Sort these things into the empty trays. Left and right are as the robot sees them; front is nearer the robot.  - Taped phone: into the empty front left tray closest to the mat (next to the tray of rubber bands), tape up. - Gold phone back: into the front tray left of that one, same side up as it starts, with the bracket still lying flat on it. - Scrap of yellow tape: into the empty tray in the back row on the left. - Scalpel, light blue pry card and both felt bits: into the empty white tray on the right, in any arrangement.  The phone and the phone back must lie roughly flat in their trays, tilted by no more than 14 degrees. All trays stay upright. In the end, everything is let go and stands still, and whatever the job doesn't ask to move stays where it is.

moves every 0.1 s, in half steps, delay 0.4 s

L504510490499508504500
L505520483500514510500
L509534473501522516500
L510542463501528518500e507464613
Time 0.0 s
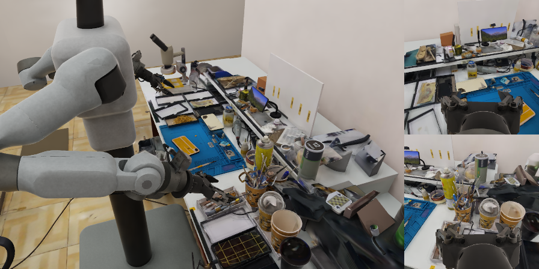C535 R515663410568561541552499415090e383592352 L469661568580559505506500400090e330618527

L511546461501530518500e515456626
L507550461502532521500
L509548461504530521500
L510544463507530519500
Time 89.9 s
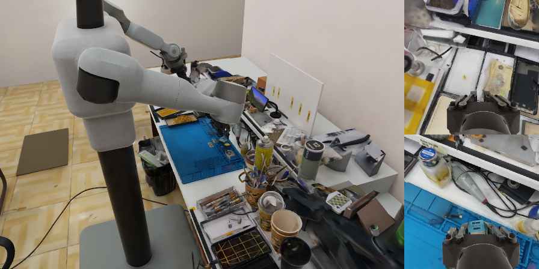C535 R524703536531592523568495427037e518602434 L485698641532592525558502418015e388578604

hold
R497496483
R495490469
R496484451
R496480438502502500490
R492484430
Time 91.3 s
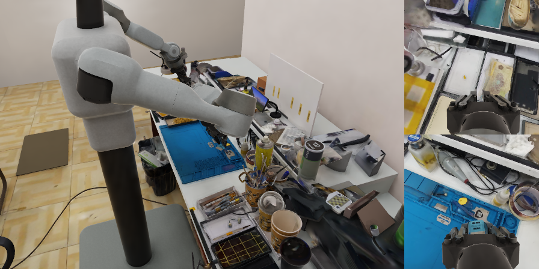C535 R518698510531592523567496426037e521599410 L485698641532592525558502418015e388578604

R476504427
R480502428
R476504429
R476502429
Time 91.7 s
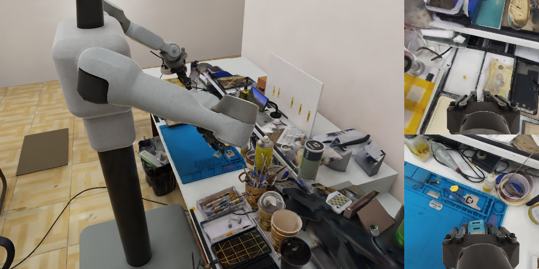C535 R514697497531592523566497425037e519597398 L485698641532592525558502418015e388578604

R476502429500504502490
R476502427
R476504429
R474504427
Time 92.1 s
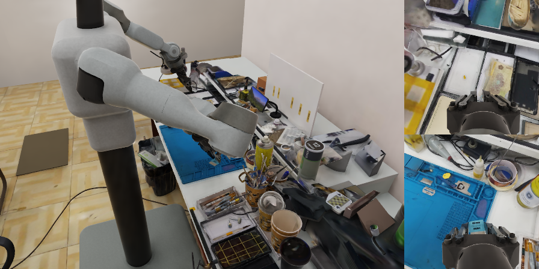C535 R510697484531592523566496425037e516595385 L485698641532592525558502418015e388578604

R476502427
R474502427500504502490
R476504427
R476504427
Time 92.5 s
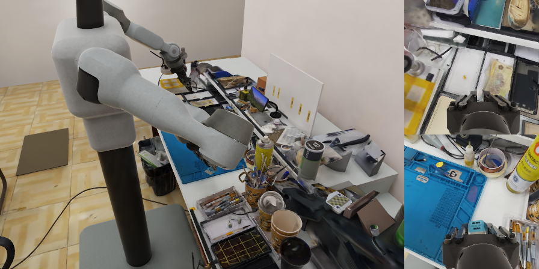C535 R505697470532592523565497424037e510592373 L485698641532592525558502418015e388578604

R478504425500504502490
R485504422
R489506421
R500506421500504502490
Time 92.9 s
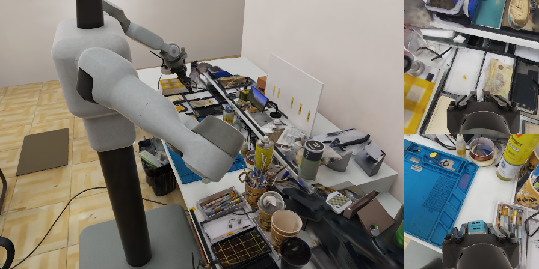C535 R501697457532592523565497424037e502588360 L485698641532592525558502418015e388578604

R507504422
R520504422498506500490
R527506424498508500490
R533508427
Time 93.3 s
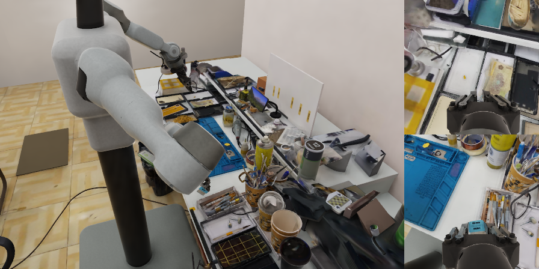C535 R499698444531592524565499424037e489582348 L485698641532592525558502418015e388578604

R537508425
R537508425
R539508430
R527504452
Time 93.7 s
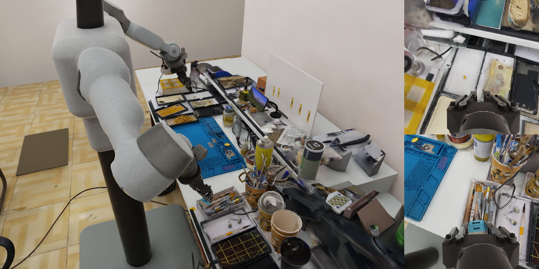C535 R502699430530592524563499423037e475576338 L485698641532592525558502418015e388578604

R516516464500504500490
R509524473
R505530468
R500524478
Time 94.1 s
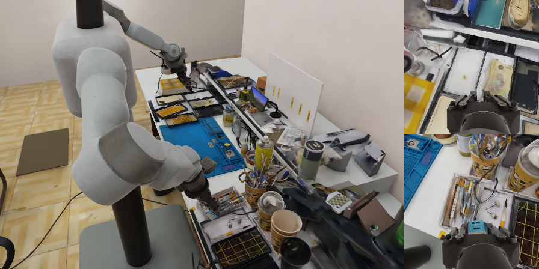C535 R508700418531592523562498422037e466573334 L485698641532592525558502418015e388578604

R498522487
R499520496
R498520500
R498518500
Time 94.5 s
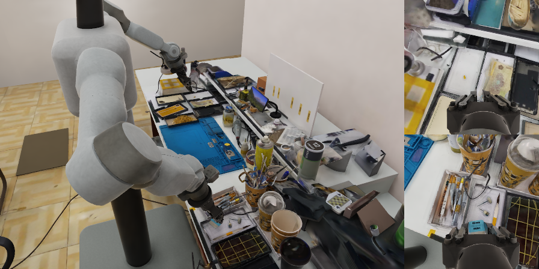C535 R509704414531592523561499421037e465573334 L485698641532592525558502418015e388578604

R498516500
R498516498
R498516498
R498512498
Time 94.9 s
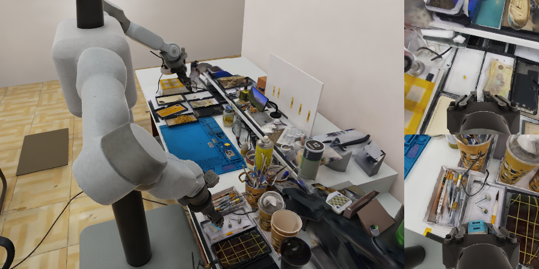C535 R509707414531592523562499421037e467573335 L485698641532592525558502418015e388578604

R498508500500500500514
R498504500500500500512
R498504498500500502508
hold
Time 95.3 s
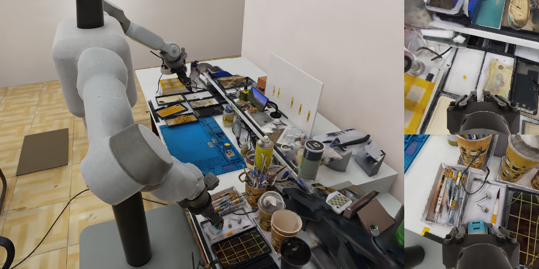C535 R509710413531592523562499421037e469574335 L485698641532592525558502418015e388578604

hold
hold
hold
hold
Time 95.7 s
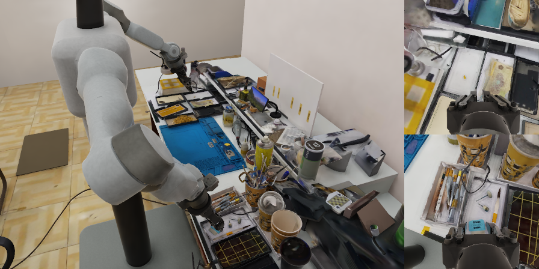C535 R509710413531592523562499421047e469574335 L485698641532592525558502418015e388578604

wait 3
R498488500
R496476499
R493458491
R491450480
R489448468
R488450463
R487452459
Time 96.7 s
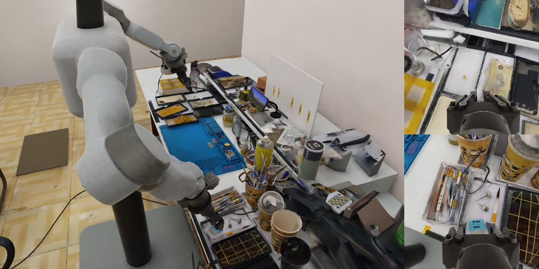C535 R508706413530593523562499422047e464572334 L485698641532592525558502418015e388578604

R487454459
R488464465
R489472472
R493484484
